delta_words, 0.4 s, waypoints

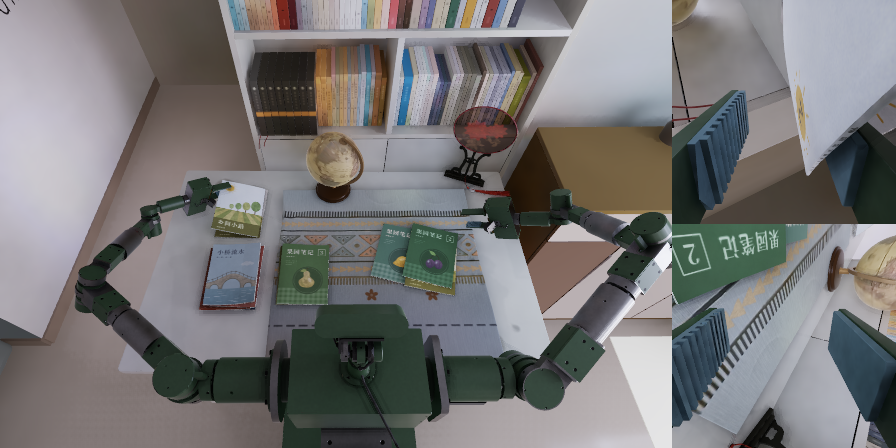R 442 1080 755, -77 52 38, -47 -85 23, 56. L -426 1115 921, 71 36 61, -42 91 -4, 38. Camera 1191, -1 83 56, 100 1 0

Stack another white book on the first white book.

R right 0 close 2 L right 5 away 1 tipaway 0 open 48
